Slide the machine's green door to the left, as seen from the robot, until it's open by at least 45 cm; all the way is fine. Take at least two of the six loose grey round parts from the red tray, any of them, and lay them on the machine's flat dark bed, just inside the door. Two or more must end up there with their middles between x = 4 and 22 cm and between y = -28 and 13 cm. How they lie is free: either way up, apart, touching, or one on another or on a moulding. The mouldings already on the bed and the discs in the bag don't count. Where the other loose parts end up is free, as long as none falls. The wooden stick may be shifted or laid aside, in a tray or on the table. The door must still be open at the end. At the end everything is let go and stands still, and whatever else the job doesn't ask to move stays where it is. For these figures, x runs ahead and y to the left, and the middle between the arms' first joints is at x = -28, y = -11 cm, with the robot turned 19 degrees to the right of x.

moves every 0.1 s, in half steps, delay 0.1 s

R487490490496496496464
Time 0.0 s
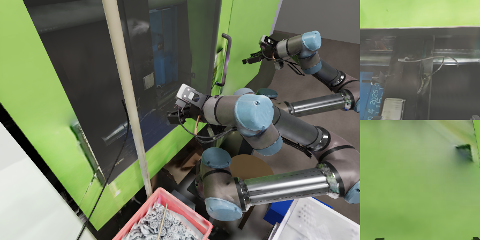C540 R589600496438550561432505427087 L498597381443546568427509433087

R475482477492494491464
R457464453486488486464
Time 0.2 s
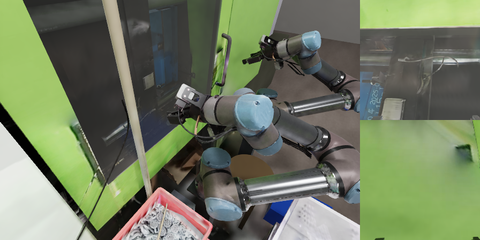C540 R589600496438550560433505426087 L498597381443546568427509433087

R443450433480482483490
R435432407478480480479
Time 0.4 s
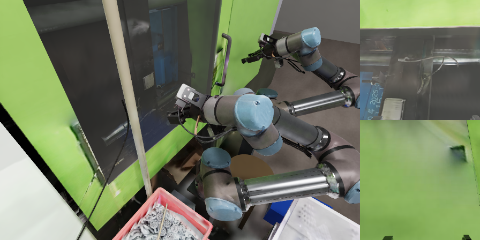C540 R586598493438553557434505425065 L498597381443546568427509433087

R431420389476478478495
R431412375478480480500
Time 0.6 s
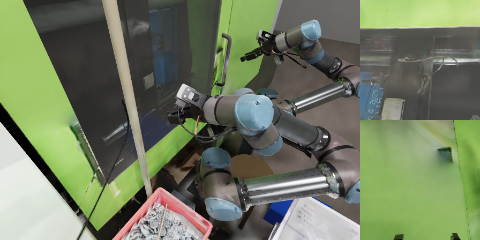C540 R583594489438558552438504422051 L498597381443546568427509433087

R431406366479482481500
R435416376483486486500
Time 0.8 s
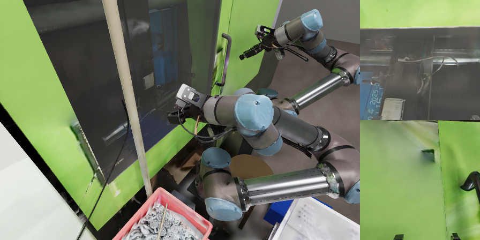C540 R578589481438564546441502419051 L498597381443546568427509433087

R439426386486490488500
R449444410492496491500
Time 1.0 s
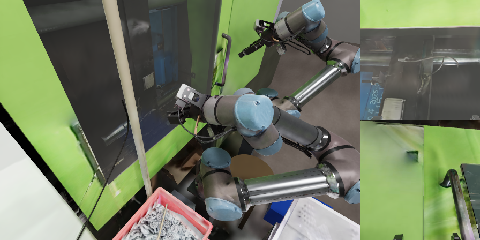C540 R574584474439567542444501417052 L498597381443546568427509433087

R459458432494498494500
R471474456
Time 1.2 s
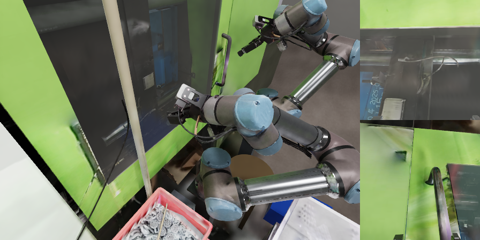C540 R571580468440570539445500416052 L498597381443546568427509433087

R482484473
R489490486
